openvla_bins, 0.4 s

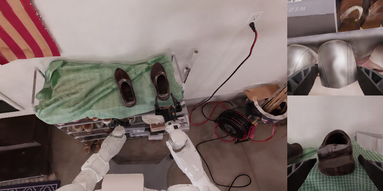R 119 15 1013, -19 -84 51, 98 -14 14, 87. L -172 189 1426, -1 -35 94, -100 -1 -1, 66. Camera 1237, 1 -46 -89

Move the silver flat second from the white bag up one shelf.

134 154 113 128 128 128 255 129 128 128 128 129 129 69
